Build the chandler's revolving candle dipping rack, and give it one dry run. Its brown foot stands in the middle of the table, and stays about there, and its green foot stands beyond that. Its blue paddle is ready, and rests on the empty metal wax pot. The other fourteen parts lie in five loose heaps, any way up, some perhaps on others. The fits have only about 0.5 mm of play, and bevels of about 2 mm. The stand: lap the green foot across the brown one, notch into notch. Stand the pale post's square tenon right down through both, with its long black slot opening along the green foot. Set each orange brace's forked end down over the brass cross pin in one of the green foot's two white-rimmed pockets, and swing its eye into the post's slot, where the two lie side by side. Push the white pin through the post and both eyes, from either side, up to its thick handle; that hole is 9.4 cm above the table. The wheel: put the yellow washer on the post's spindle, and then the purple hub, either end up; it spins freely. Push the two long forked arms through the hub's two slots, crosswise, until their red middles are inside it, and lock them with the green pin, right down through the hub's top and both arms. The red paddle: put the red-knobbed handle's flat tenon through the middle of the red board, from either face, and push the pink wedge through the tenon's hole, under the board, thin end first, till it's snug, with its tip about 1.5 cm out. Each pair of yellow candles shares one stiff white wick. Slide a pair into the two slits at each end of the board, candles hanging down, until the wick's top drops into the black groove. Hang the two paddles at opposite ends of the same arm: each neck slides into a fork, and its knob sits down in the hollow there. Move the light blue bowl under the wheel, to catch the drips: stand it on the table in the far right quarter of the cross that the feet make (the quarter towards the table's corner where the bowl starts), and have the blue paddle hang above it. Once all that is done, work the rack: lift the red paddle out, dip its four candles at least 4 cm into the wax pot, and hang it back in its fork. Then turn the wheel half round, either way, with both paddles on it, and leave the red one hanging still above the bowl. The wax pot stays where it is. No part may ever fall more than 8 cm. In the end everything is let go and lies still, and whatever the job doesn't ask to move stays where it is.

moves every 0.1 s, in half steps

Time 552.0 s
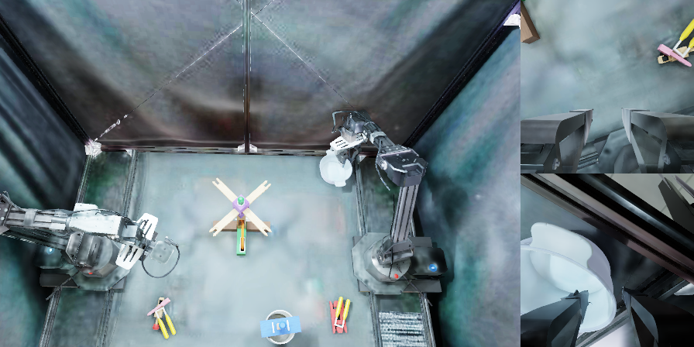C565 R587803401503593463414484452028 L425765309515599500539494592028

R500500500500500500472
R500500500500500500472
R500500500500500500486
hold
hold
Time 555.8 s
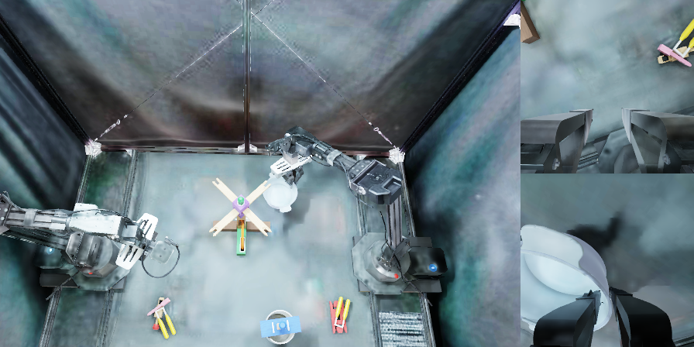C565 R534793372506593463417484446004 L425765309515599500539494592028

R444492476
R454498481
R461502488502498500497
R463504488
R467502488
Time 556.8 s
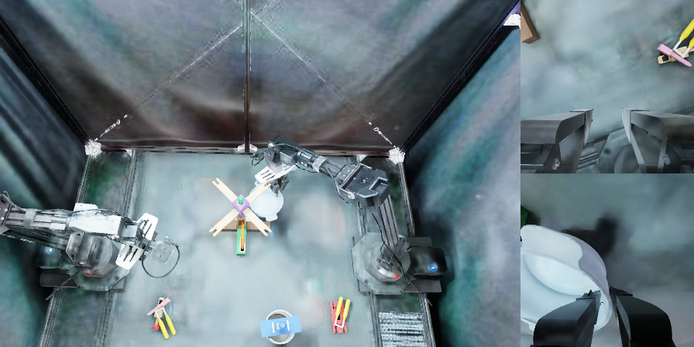C565 R522797366508592463418484445004 L425765309515599500539494592028

R490510499
R492506499
R494502497
hold
R496496500
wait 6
R500504500
R502510502
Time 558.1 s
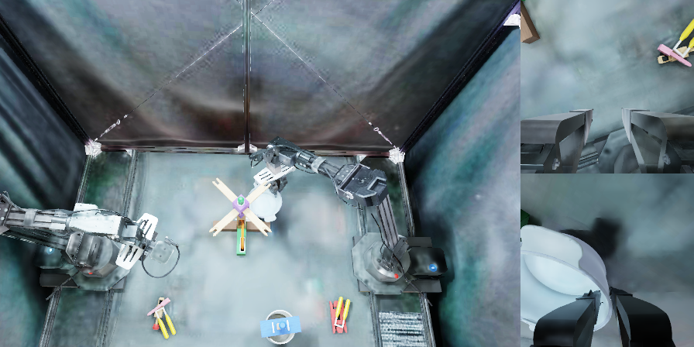C565 R521798366507593463418484444004 L425765309515599500539494592028

R504516500500500498497
R506518499
R508520497
R511520495500498496497
R510522497
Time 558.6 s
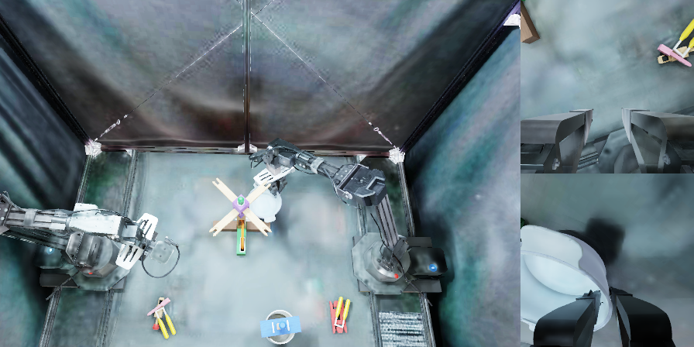C565 R521801366507593464418485445004 L425765309515599500539494592028

R510520497
R510520497
R508516497
R506510497
R502504500
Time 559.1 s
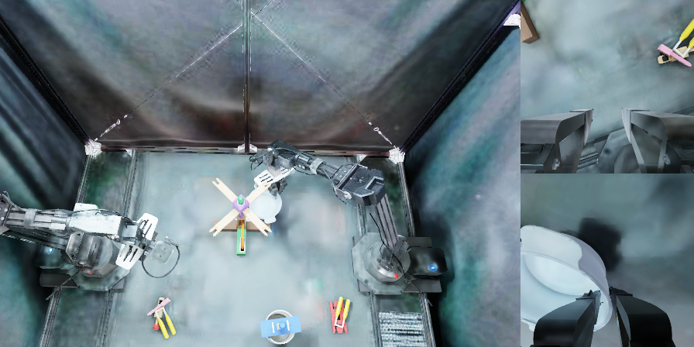C565 R521803366508593464418486445004 L425765309515599500539494592028

hold
hold
hold
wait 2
R502500500502500500517
R500502498500500500517
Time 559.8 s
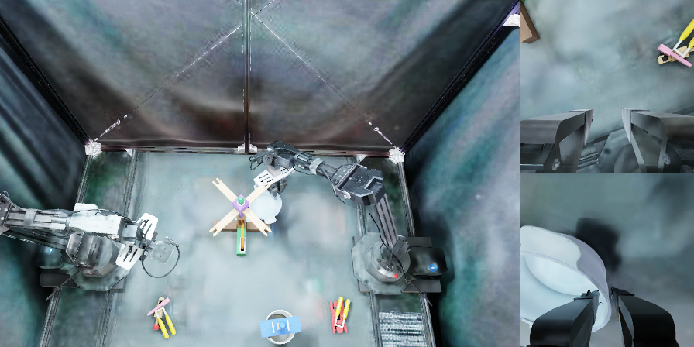C565 R521803366508593464418486444013 L425765309515599500539494592028

R502500500500500500512
hold
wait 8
R500484504
R497472508
R505452513
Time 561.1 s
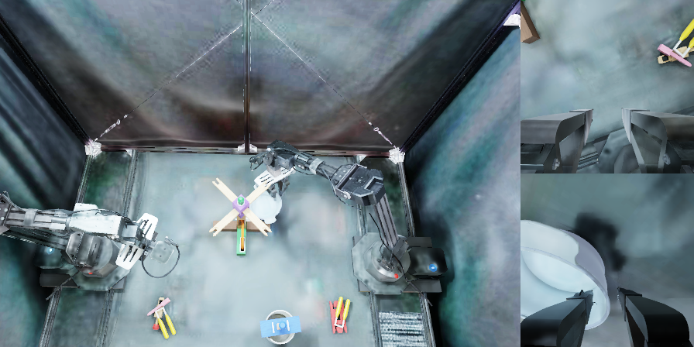C565 R522802365510592463418486444019 L425765309515599500539494592028

R508434521
R534436520509502507506
R557442514515502510506
R557458510513502510500
R555464490517502510506
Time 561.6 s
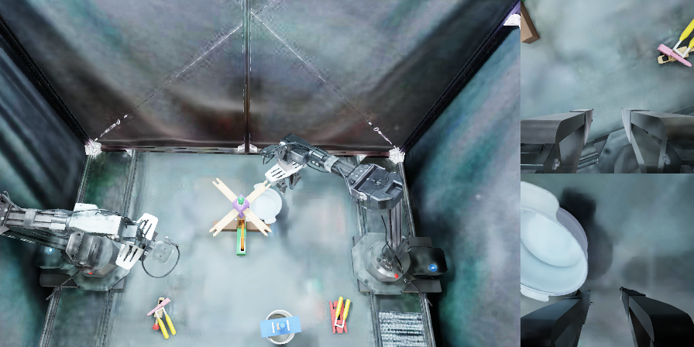C565 R531792367507595468419486443026 L425765309515599500539494592028

R555466472523502513506
R555462462526502515500
R542464446525502515506
R531466435523500513506
R522468428523500511500
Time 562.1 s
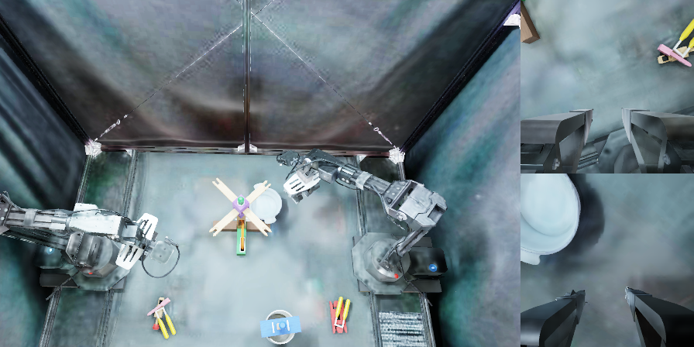C565 R541784356497599485419488442035 L425765309515599500539494592028

R512480451515500508500
R506482450513500508506
R504480442515502508506
R502474426517500508500
R500484444513498506500
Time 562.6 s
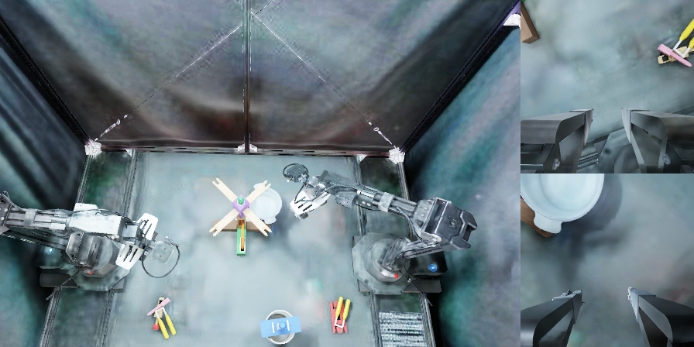C565 R543779342490599497420490441041 L425765309515599500539494592029

R500484446513498506500
R498484441513502506500
R494478425515500508500
R496486447511498505500
R496486447512498503500
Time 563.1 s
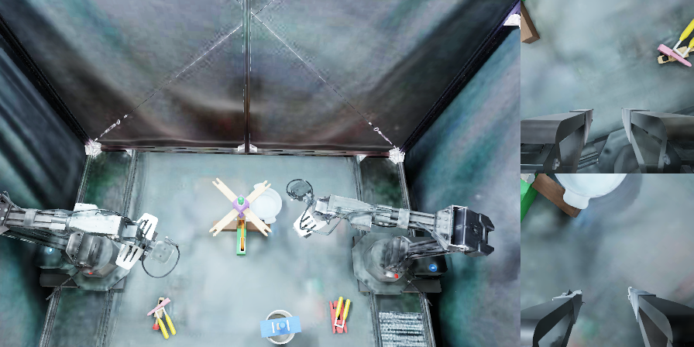C565 R542774329485599506420492441041 L425765309515599500539494592029

R497486441514502504500
R494482425515498506500
R494488447512496503500
R494488449512498503500
R492486445514502504500
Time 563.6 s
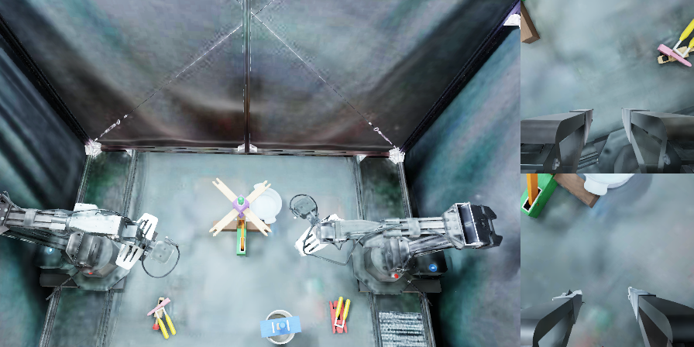C565 R542770316481597515420493441041 L425765309515599500539494592029

R488480426517498506500
R486482448513496506500
R481480450513496506500
R478478445515502508500
R476478425517500508500
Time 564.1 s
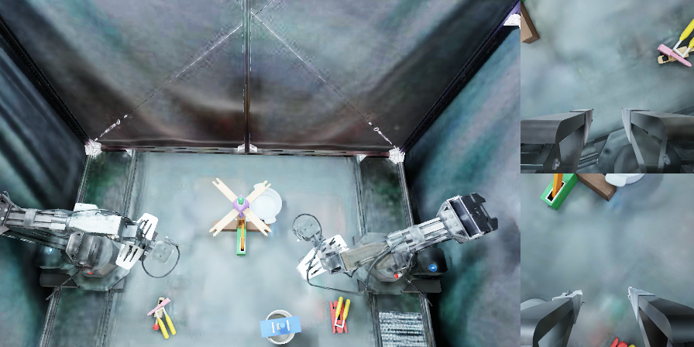C565 R540765302476594524420495440041 L425765309515599500539494592029

R480486443514498504500
R478488445514498504500
R472486441515502506500
R470484422519500508500
R476488441515498506500
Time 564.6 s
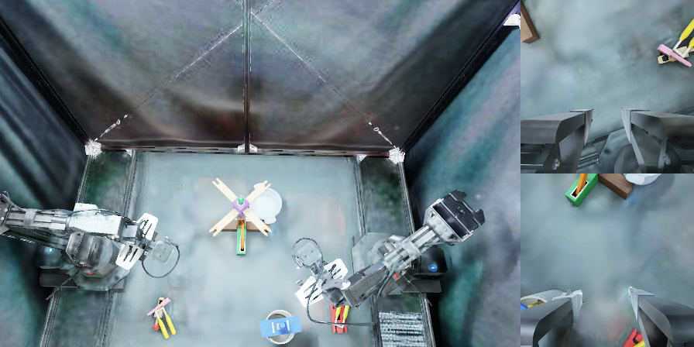C565 R537762288472590533421497439041 L425765309515599500539494592029

R474490441513498506500
R471490436515502508500
R468488422517500508500
R475492439513500508500
R473496439513500508500
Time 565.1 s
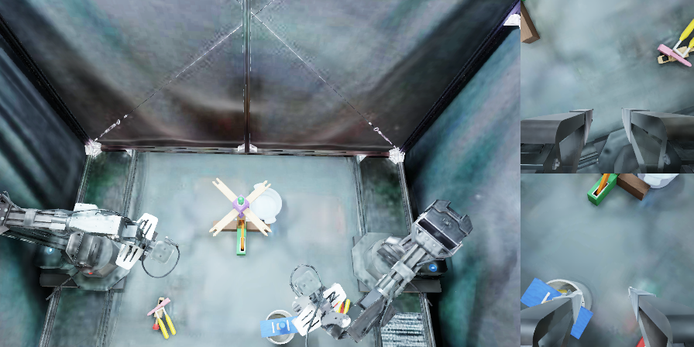C565 R533759275468586540421499439041 L425765309515599500539494592029

R467494432513502508500
R466496424513502508500
R475496439509500507500
R476502449508500505500
R475504453506502505500
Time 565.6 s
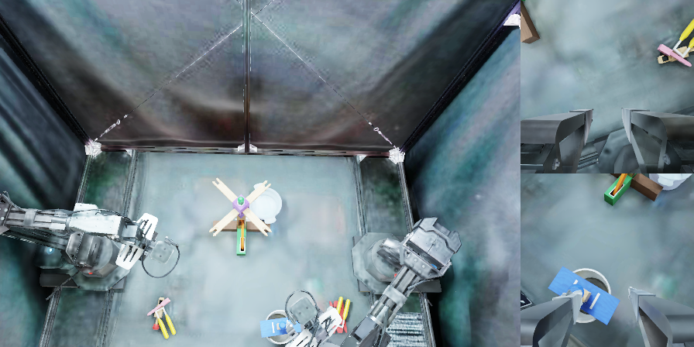C565 R529759263465583545421500439041 L425765309515599500539494592029

R477506457506502505500
R478506461
R481504468
R483504474
R488502483
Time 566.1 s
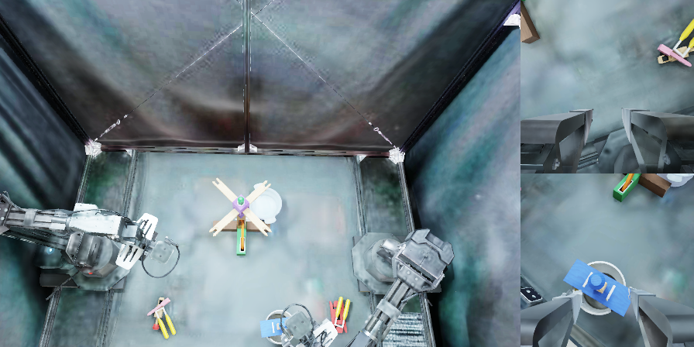C565 R526760256465582546421501439041 L425765309515599500539494592029

R487506489
R485510492
R483514492
R481516492
R482510496
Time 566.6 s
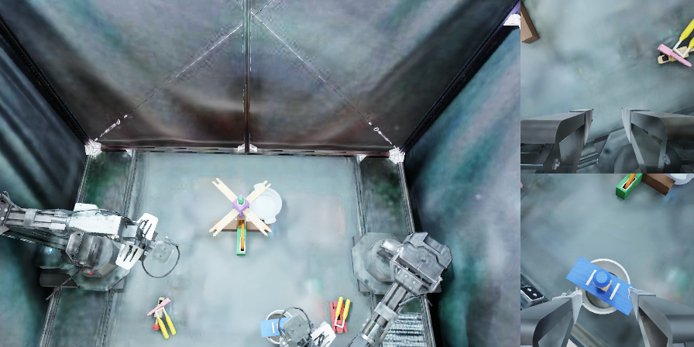C565 R525762255465582546421501438041 L425765309515599500539494592029

R486508498
R488502501
R488502501
R488502501
R488502501
R492502499
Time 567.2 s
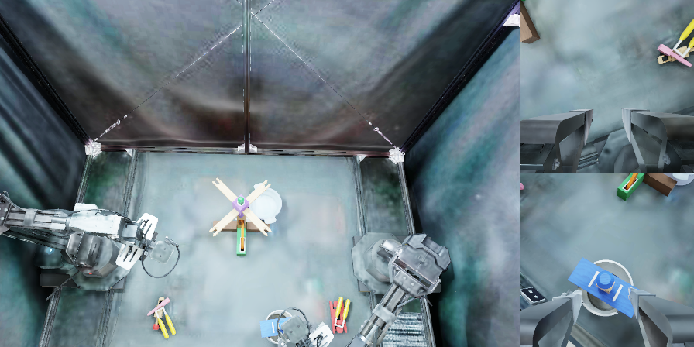C565 R524762255465581547421500439041 L425765309515599500539494592029

R496500500
hold
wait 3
R498504504
R495510506
R495514508
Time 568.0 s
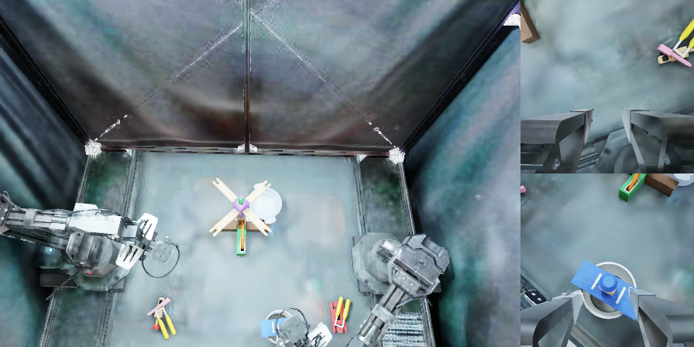C565 R523763255464581546421499439041 L425765309515599500539494592029

R497518510
R499520510
R499520512
R499522512
R499522512
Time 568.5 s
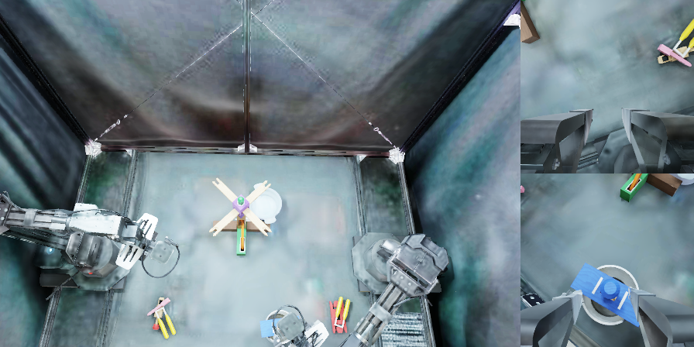C565 R521765256464581546421499439041 L425765309515599500539494592029

R499522510
R499520510
R499518510
R503514508
R505510507
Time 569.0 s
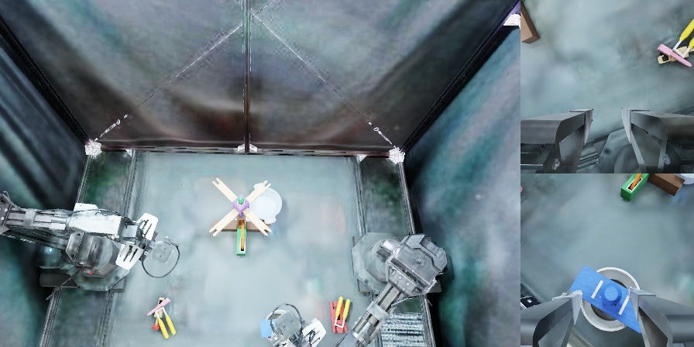C565 R520767258464581546421499439041 L425765309515599500539494592029

R505508507
R506508505
R504506504
R506508505
R504506502
hold
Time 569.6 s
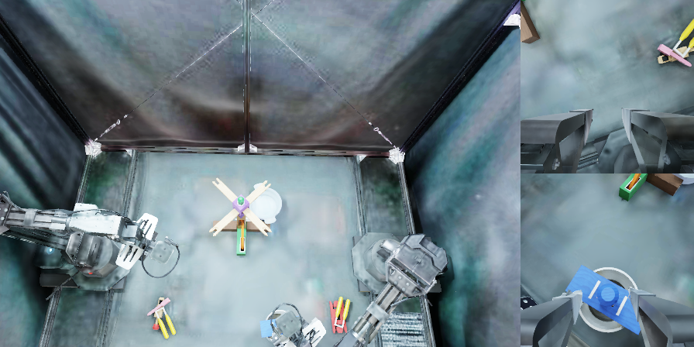C565 R521768258464581547421500439041 L425765309515599500539494592029

hold
hold
hold
R500500500500500500460
R500500498500500500460
R500500500500500500474
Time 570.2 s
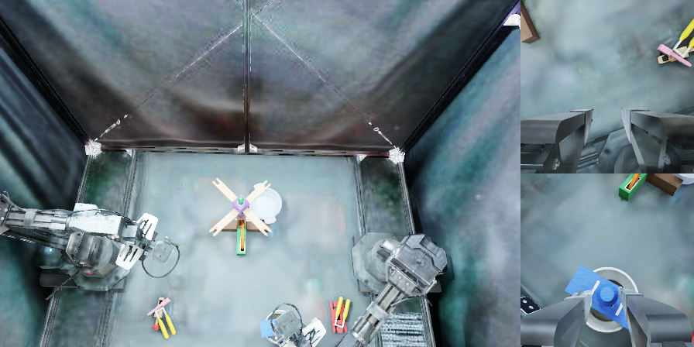C565 R521768258464581547421500439022 L425765309515599500539494592029

R500500500500500500479
R500500500500500500479
R500498500500500500479
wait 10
R500486500
R500470500
R498448496
R498430496
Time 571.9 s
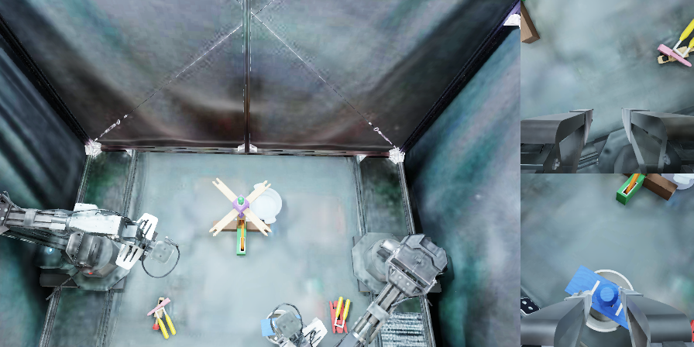C565 R521764259466580548420502439022 L425765309515599500539494592029

R498418496
R498410498496500504490
R500408502494500503490
R501408506493500505490
R504428535495500506490
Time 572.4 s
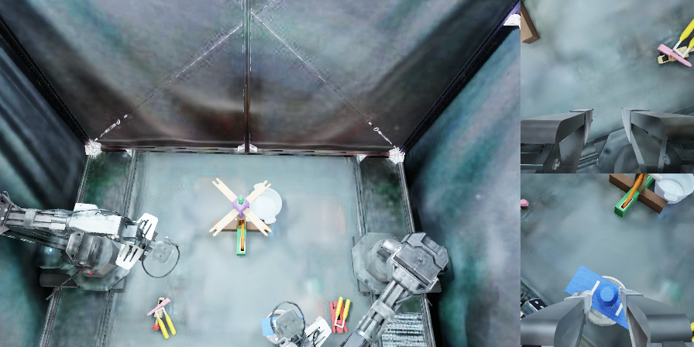C565 R521750259466581548421503439022 L425765309515599500539494592029

R509444561495502506490
R505462559496502504490
R507478567
R510492574
R511494584498502504490
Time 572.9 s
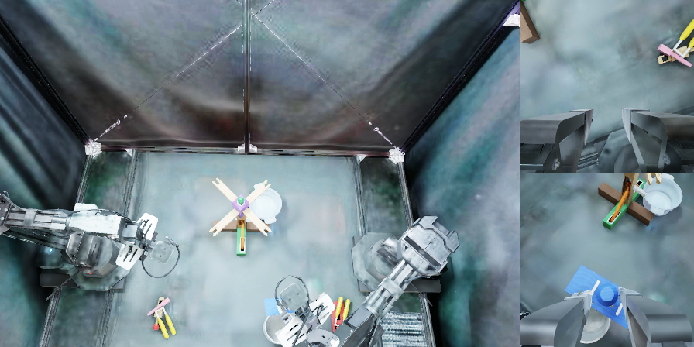C565 R523745273466581548420502440022 L425765309515599500539494592029

R507494565
R507496565
R508496571
R507498585
R505498567
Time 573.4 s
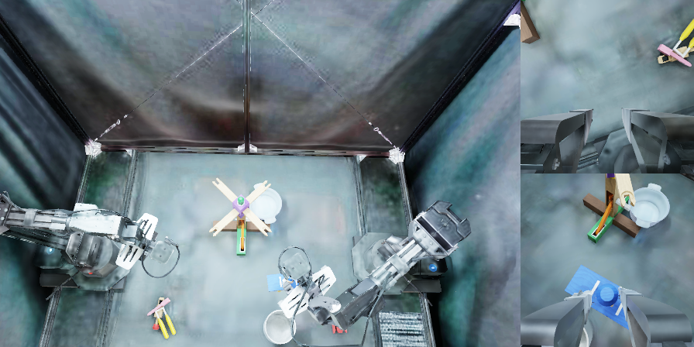C565 R524745288467581548419501441022 L425765309515599500539494592029

R503500565500502502490
R504502573
R505502585
R503500565
R501502563500502504490
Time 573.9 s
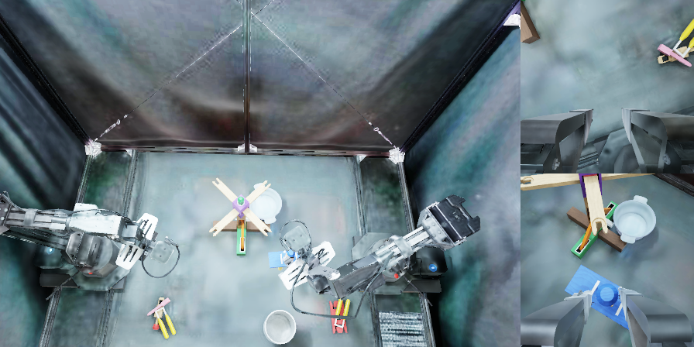C565 R525746303467581548418501442022 L425765309515599500539494592029

R500504568
R499504582
R499504564500502502490
R499506562
R499508566498500500490
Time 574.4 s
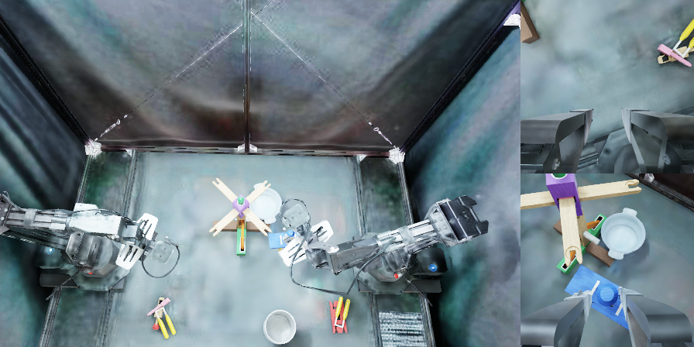C565 R525747318468581548418501443022 L425765309515599500539494592029

R495506580
R497506562498504502490
R497506560
R495506564
R495506580500502504490
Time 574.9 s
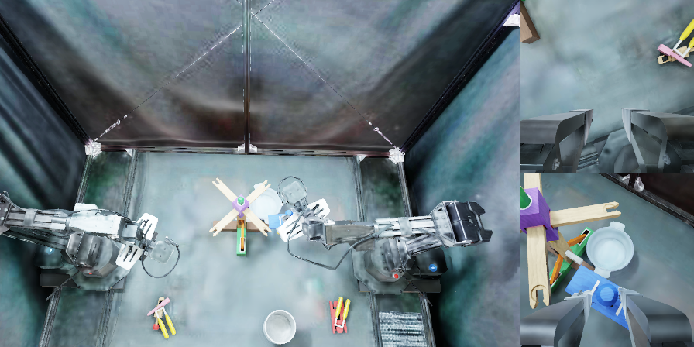C565 R525749334469582548417501444022 L425765309515599500539494592029

R495506562
R495506562
R491508565500500502490
R491512580
R491512561
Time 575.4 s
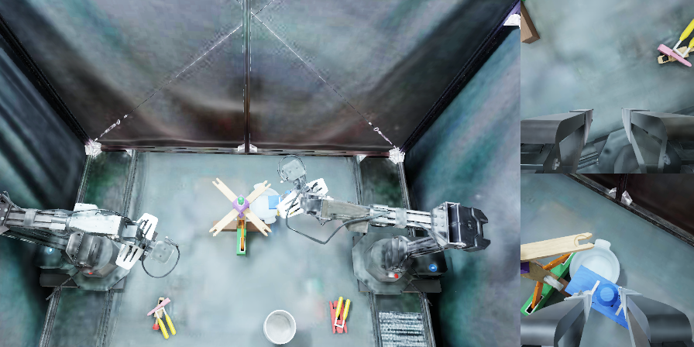C565 R525750348469581549416501445022 L425765309515599500539494592029

R485508561500502502490
R479508566500502504490
R478506572
R481502562500504504490
R471502543
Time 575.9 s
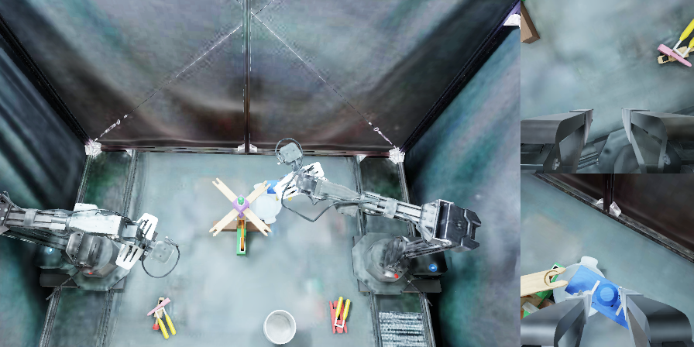C565 R524753363471582550415502448022 L425765309515599500539494592029

R464502532500504504490
R463506524
R467502523
R476498515
R479496506
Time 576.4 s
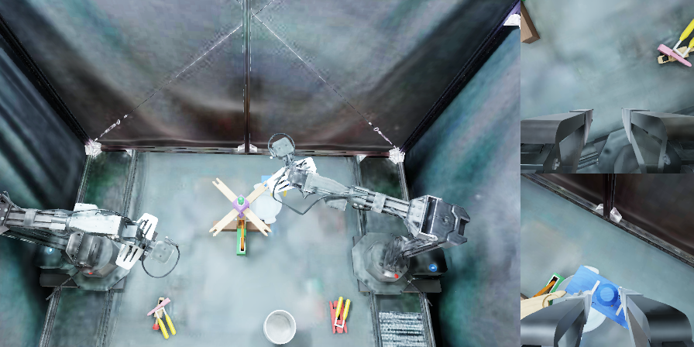C565 R519755368473582550414502449022 L425765309515599500539494592029

R478494498501502506490
R475494491
R475494489
R473494487
R477492489
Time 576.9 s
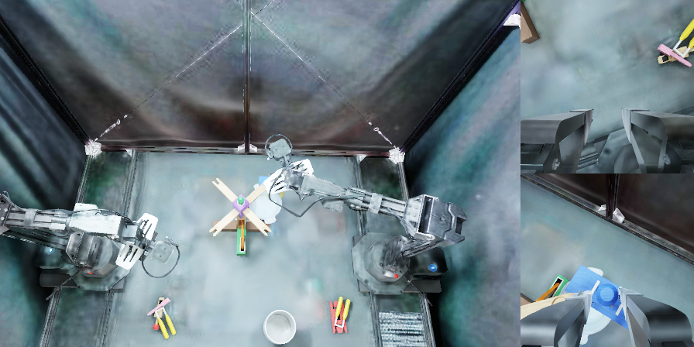C565 R517755367473582551413501451022 L425765309515599500539494592029

R481492492
R487494494
R486494496
R488494497
R488494499
R486492498
R488494497
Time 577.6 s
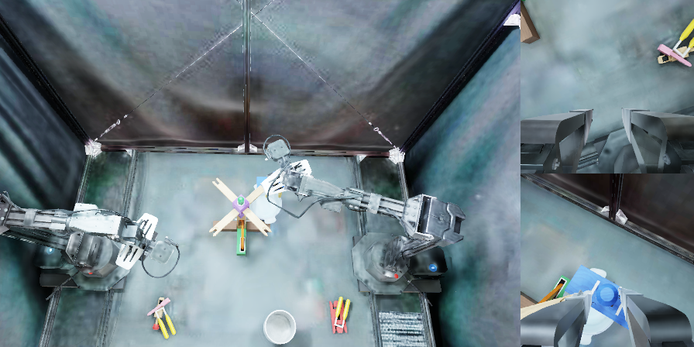C565 R516755366472581551413501451022 L425765309515599500539494592029

R494498499
hold
hold
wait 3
R496500496
R493502491
